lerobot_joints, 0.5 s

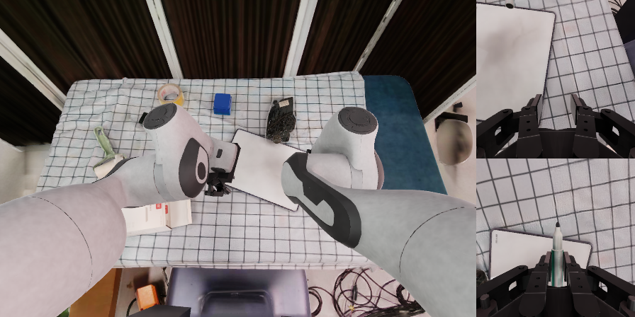R joints 30 5 -23 -139 4 143 57, 487 -197 125, 0 0 -100, -99 15 0, 14. L joints -1 2 -18 -140 -31 140 60, 448 47 150, -6 -34 -94, -99 16 1, 36. Camera 222 -7 857, 39 4 -92, 8 -100 -1
{"right_j1.pos": 29.7, "right_j2.pos": 5.0, "right_j3.pos": -23.5, "right_j4.pos": -138.9, "right_j5.pos": 3.7, "right_j6.pos": 143.5, "right_j7.pos": 57.1, "right_grip.pos": 16, "left_j1.pos": -0.9, "left_j2.pos": 1.7, "left_j3.pos": -17.6, "left_j4.pos": -139.6, "left_j5.pos": -31.1, "left_j6.pos": 140.1, "left_j7.pos": 60.2, "left_grip.pos": 43}

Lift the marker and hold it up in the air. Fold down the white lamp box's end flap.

{"right_j1.pos": 32.5, "right_j2.pos": 2.2, "right_j3.pos": -22.0, "right_j4.pos": -140.5, "right_j5.pos": 1.1, "right_j6.pos": 142.6, "right_j7.pos": 78.3, "right_grip.pos": 0, "left_j1.pos": 2.2, "left_j2.pos": 24.5, "left_j3.pos": -19.7, "left_j4.pos": -112.6, "left_j5.pos": -47.3, "left_j6.pos": 118.6, "left_j7.pos": 81.8, "left_grip.pos": 43}
